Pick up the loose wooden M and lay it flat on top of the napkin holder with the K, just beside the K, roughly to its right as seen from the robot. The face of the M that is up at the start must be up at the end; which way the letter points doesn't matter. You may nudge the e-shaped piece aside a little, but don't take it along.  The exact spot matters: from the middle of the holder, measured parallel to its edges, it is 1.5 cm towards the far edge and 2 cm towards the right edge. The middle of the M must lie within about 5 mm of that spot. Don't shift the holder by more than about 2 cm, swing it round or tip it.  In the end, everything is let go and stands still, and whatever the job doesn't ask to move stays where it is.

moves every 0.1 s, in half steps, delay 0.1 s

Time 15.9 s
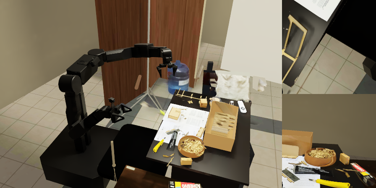C534 R481762579590480460458492409099e382826603 L552758686509594467402502480099e497728758

B521502500
B521502500
B521503500
B520503500
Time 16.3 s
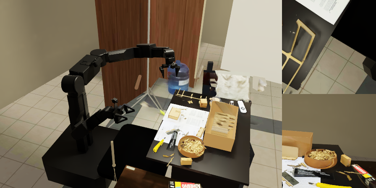C534 R485762578590480460458492409099e387826602 L557758684509594467402502480099e502728757

B520503500
B520502500
B521502500
B521502500
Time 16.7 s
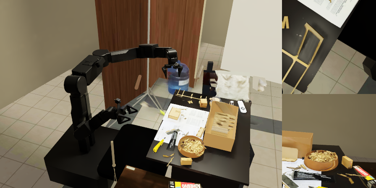C534 R490762576590480460458492409099e392826601 L561758683509594467402502480099e507728756

B521502500
B521502500
B521502500
B521502500
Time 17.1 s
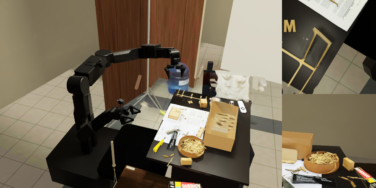C534 R495762575590480460458492409099e397826599 L566758682509594467402502480099e512728754

B521502500
B520503500
B520503500
B520503500
